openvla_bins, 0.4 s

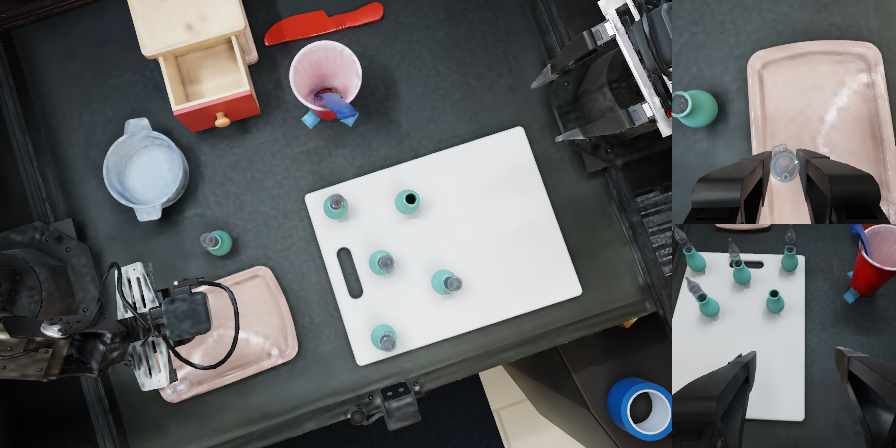R 245 -130 546, -70 35 62, -39 -92 8, 61. L -198 121 679, 38 -1 92, 26 96 -10, 19. Camera 753, 0 -9 -100

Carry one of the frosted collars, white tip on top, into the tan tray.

128 128 128 128 128 128 255 104 142 136 128 129 128 30
